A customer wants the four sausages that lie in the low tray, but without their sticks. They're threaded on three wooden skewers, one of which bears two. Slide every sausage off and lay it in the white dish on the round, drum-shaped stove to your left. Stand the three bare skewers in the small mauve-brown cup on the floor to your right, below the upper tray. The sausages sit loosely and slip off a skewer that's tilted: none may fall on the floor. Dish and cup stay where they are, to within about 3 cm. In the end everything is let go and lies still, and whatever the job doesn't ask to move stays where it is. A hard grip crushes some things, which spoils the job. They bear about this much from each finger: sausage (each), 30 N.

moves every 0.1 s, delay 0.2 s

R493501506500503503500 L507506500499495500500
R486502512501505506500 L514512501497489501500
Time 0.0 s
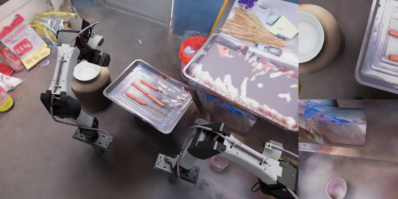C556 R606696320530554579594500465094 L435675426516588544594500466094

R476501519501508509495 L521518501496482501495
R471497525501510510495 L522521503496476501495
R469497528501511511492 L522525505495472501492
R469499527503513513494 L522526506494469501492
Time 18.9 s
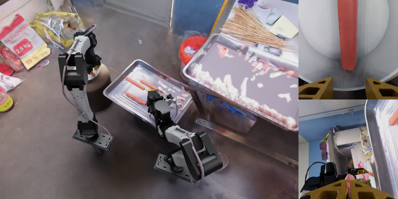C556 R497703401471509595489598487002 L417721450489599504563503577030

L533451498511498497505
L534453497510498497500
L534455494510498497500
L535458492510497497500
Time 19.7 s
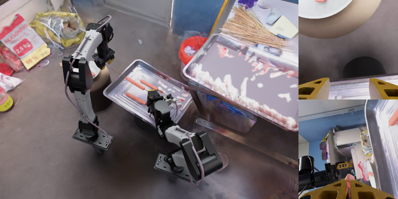C556 R497703401471509595489598487002 L439705444492599510564497577037

L532475474508497496505
L530481470506496497505
L528487468505496498500
L527490468504496498500
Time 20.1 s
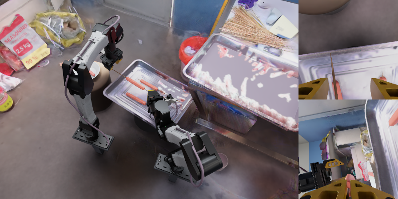C556 R497703401471509595489598487002 L452699438496598517564490576040

L526490469504496499500
L525489470505496499500
L524490470505496499500
L521490472505495499500
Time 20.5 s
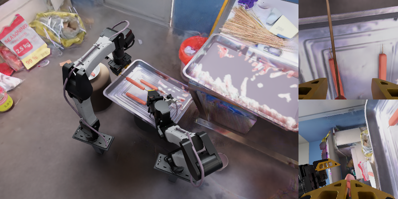C556 R497703401471509595489598487002 L464698428498598518565487575041

L512490480505495499500
L509491484505495499500
L507491485505496500500
L507490485504497500500
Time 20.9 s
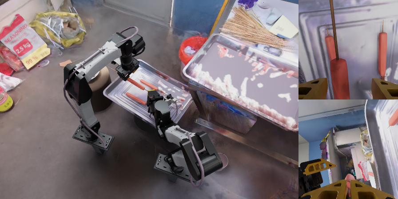C556 R497703401471509595489598487002 L473697420499598520564485576041

L505491487504497499500
L502490491504497499500
L501490492504498499500
L501490493504499499500
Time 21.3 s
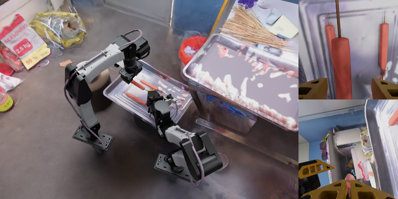C556 R497703401471509595489598487002 L477697416499598521562484577041

L501490493504499499500
L501490493504499499500
L502490493504499499500
L500490495504499500500
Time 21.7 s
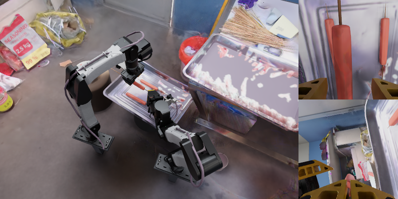C556 R497703401471509595489598487002 L479697414500598521562484577041

L498490497504499500500
L496490499504499500500
L496490500504499499500
L496490500504500499500
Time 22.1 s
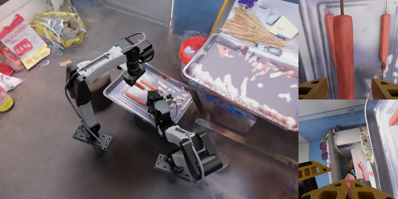C556 R497703401471509595489598487002 L480697412499598521561483577041

L496490500503500499500
L497491499503500499500
L498492500
L500494500
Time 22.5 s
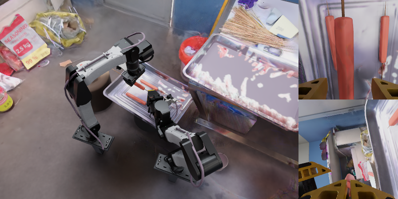C556 R497703401471509595489598487002 L480696412499597523561482577041

L500496501
L501497501
L501498501
hold
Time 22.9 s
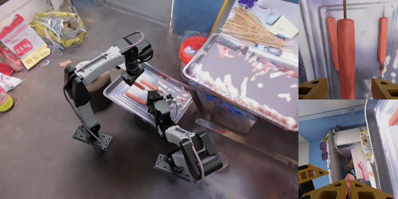C556 R497703401471509595489598487002 L479695412499597524561481577041

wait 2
L500509501
L500519502
L499529501499500501495
L496536500497500503495
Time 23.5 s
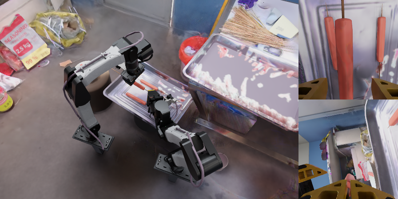C556 R497703401471509595489598487002 L480695413501597526561479577041

L496533499497500504495
L495527498498501503500
L496519498498501502492
L495513497498500502492
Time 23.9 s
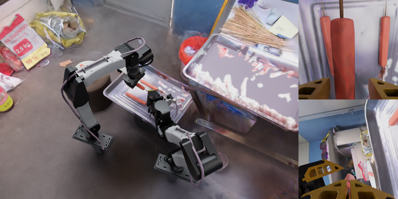C556 R497703401471509595489598487002 L480703413501597526561479577035

L496510498498500502492
L496509498498501502492
L496510498498501502492
L496510498498500502492
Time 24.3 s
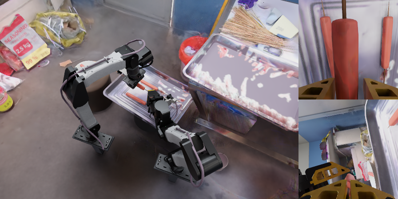C556 R497703401471509595489598487002 L480704413501597526561479577024

L497508498498500502492
L497507498498501502495
L497506498498501502495
R500497500 L490505505499501502506
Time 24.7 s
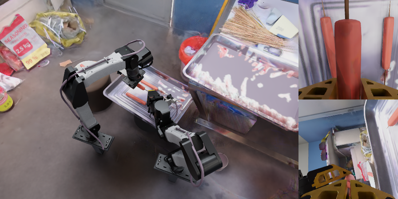C556 R497704401471510595489598486001 L480705413501597526561479577019

R500497500 L483504511
R500496500 L473503520
R501496500 L467502526
R502496500 L464501528501501503500
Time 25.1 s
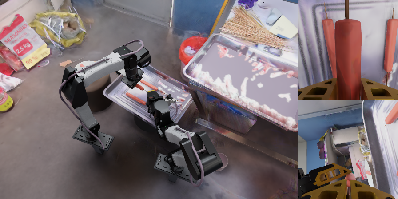C556 R496704401470511595490598485002 L477707414502597523560480577019

R503497501 L464500529501502503500
R503497501500502500506 L464500529502502503500
R503498500 L465500529502502502500
R502497500 L465499528502502502500
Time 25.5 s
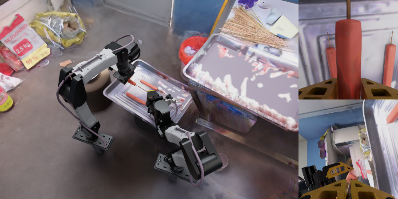C556 R496704401469510595490598486002 L467707423501597522560481578019

R501497501 L466499528502502502500
L468499528501503502500
L469500528501503502500
L470500530501504501500
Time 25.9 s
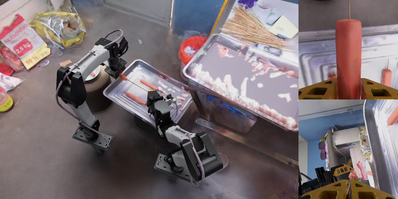C556 R496704401471510595489598486002 L455707431501597523559481579019

R500498501 L471497533502504501500
R500498501 L470496534502504501500
R500498500 L471495535502504501500
L470496535502503501500
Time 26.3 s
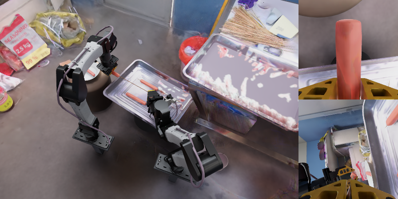C556 R496704401471511595490598485002 L444709438500598522559482579019

L470495535503503501500
L469497534502503501500
L469498534502503501500
L469503531500503502500
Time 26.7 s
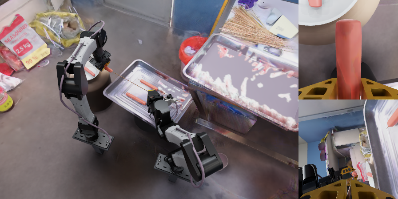C556 R497703401472511595490598486002 L433709447500598522559482579019

R498504499 L469506528498503503500
R498509498498498499500 L470509525497503504500
R498509498498498498500 L471510523497502505500
R498510498498498498500 L479506518498502505500
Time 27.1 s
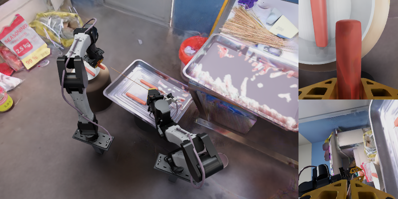C556 R497701402472508596487599488002 L422713454498598518560487579019

R498510499498498498500 L481504517499502505500
R499510499498499498500 L483502516499501504500
R499510498498499498500 L482502516499500504500
R500508498 L483503515500500504500
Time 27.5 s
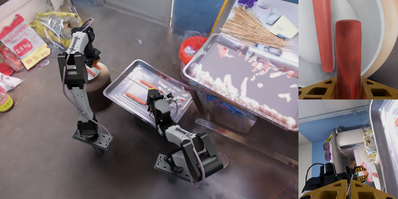C556 R497701402472508596487599488002 L416717458495599513562493578019

R500507498 L487501514501500504500
R500505499 L489499513501500503500
R500503499 L489499513501500503500
L489499513
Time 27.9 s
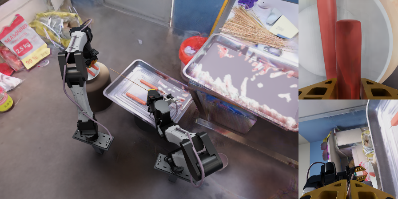C556 R497702401471509595488598487002 L412719459492599510563497578019

L488500512500500503500
L489500512500499503500
L491499511
L494498510
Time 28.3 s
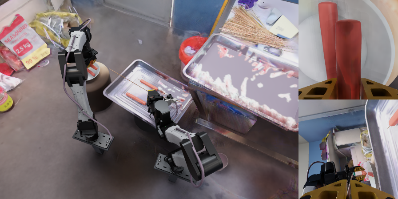C556 R497703401471510595489599487002 L409720461491599509563499578019

L495496509
L496496509
L496496509
L496496509
L497497507
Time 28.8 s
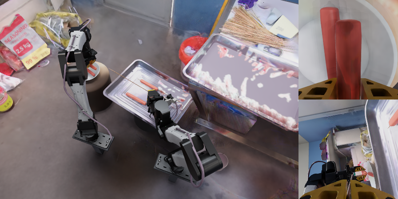C556 R497703401471510595489599487002 L408721461490599508563500578019

L498499504
L499500502
hold
hold
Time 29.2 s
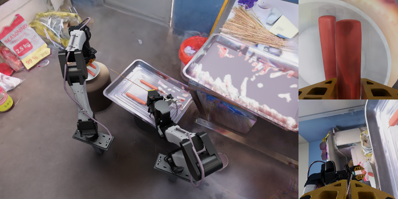C556 R497703401471510595489599487002 L407720463489599509563500578019

hold
R508494495496502501500 L500508499
R516489491493504501500 L501516498
R524472485494507504500 L501520495
R528457485497508507500 L502520491
R529450484498509508500 L502512493498500500514
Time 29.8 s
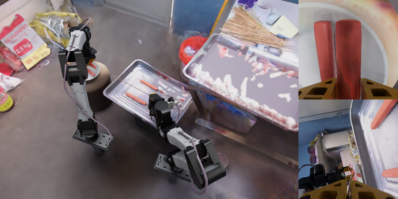C556 R500708397473522594493597475002 L407722464489599511563499578019

R529450483498509507500 L502507494499500500512
R528454481497509506500 L503495493499500500506
R528455479496509505500 L505484492
R529457478496508504500 L514478486
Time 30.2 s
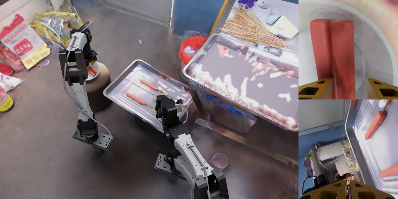C556 R510701390482534592490593464002 L407725464489599510563499578031

R529458478496508503500 L523473486503499500500
R529459478495507502500 L532475479504499500500
R528459477495506501500 L539478474504499500500
R527462478494506499500 L539485469
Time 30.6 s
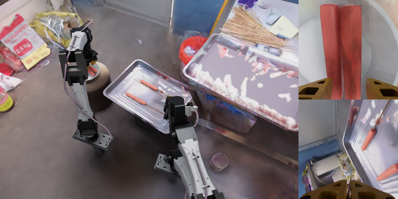C556 R521694382493545589485588454002 L410722460488599507562502579031

R526465479493504497500 L537490468501497500500
R527468480492504496500 L536492467501497500500
R527469481492503495500 L535492467501496500500
R526470481493502494500 L535493467501496500505
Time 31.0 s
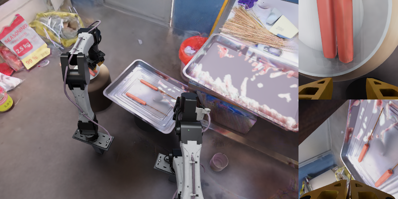C556 R533686374504557582480581444002 L422717453488599509562500578031

R526471481493501494500 L535494467501496500505
R526473479493500494500 L535496466501496501500
R526475479494499494500 L534497466501496501500
R525478479495497493500 L533498465501496500500
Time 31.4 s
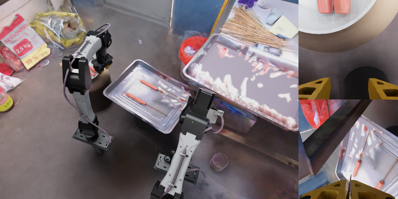C556 R544681366514569571475572435002 L434716445488599510561500579035

R524480479496495492500 L531498465501496500500
R524483478497494491500 L531498465500495500500
R524485477498494490500 L531499466500495501500
R524488477500495488500 L531500466501495500505
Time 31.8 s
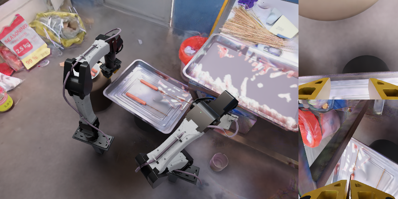C556 R555678356520577561469564430002 L446715436487599510560500580035

R524490477501495487500 L530500466501495500505
R523493476501495485500 L529499466501495500500
R523495476501495484500 L529499466501495501500
R521501476499494483500 L529500466501495501500
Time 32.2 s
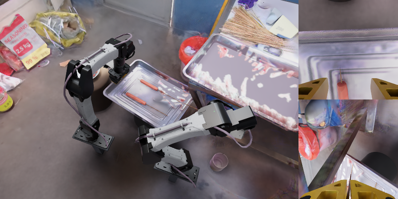C556 R566679346527578557469563429002 L458715428487599510559500581040

R518509476497494484500 L529500467501495500500
R517516476495493485500 L529500468501495500500
R518518476494492485500 L529500469500495500500
R517520476493492485500 L526500475500495500500
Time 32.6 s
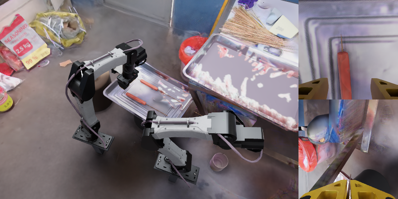C556 R574681336538575554477565427002 L469715418486598510558500582040

R516521475492492485500 L523501481500495500500
R515522476492492486500 L513501487500496500500
R513522476492492486500 L507501491
R513523476492492486500 L502500494
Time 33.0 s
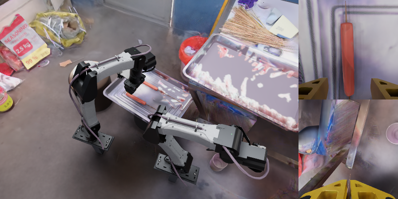C556 R581690326546574549488560421002 L477715411485598510555500583040

R513524477492492486500 L502500495
R513524477492492486500 L502500495
R511522480493493488500 L502500495
R507514487496494491500 L501500496
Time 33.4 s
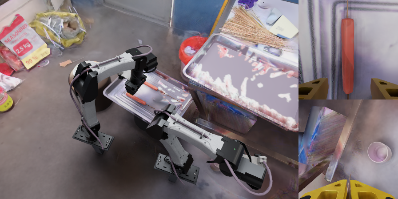C556 R586700316554572544499553415002 L478715411485598510553499585040

R506511490497495491500 L501500497
R506509490497495491500 L500500498
R505510491498496492500 L500500498
R505508493498497493500
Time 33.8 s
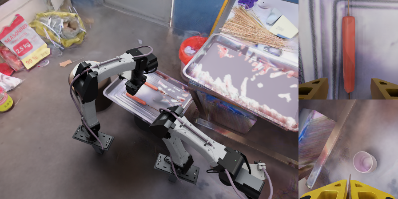C556 R589707310558570541508546411002 L478715410485598510554500584040

R504504496499497495500
R502502497500498496500
R502502497500498496500
R502503496500499495500
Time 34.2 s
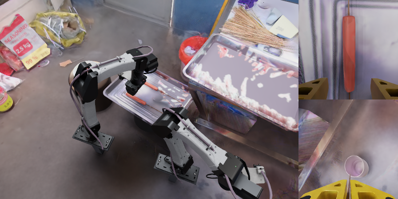C556 R591710307561569540513541410002 L478715410485598510554500584040

R503503496501499495500
R502503497501499496500
R502501499501499497500
R501499500502499497500
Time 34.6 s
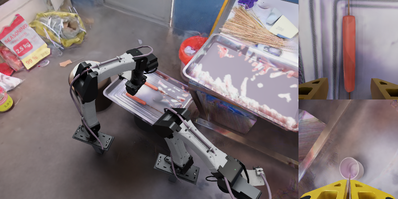C556 R591712304563568539515538409002 L478715410485598510554500584040

R501498501502499498500
R501498501503500498500
R501497502502500498500
R501497502503500498500
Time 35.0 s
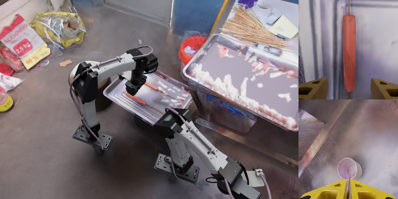C556 R592713304563567539516537409002 L478715410485598510554500584040

R500497501
R500498501
hold
hold
